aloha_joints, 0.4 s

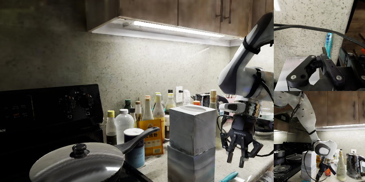R joints -14 9 -10 -140 31 136 -138, 421 -126 57, -1 36 -93, -100 -1 0, 36. Camera 140 489 396, 81 -57 -13, -58 -82 -3
[-0.244, 0.153, -0.173, -2.443, 0.540, 2.367, -2.416, 0.41]

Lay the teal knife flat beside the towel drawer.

[-0.223, 0.210, -0.162, -2.453, 0.603, 2.422, -2.457, 0.41]
